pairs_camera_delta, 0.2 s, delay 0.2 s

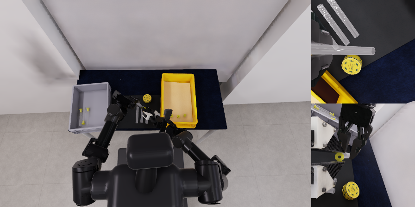R -81 40 1291, -58 -47 66, 77 -6 63, 21. L -136 2 1338, 24 4 97, 51 -86 -8, 18. Camera 1385, 1 -39 -92

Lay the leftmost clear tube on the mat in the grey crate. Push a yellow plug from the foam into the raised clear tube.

R: position x=-1 y=-2 z=-1 grip=-11 | L: position x=+0 y=-1 z=+0 rotation rx=+0.1 ry=+0.0 rz=-0.1 grip=-13
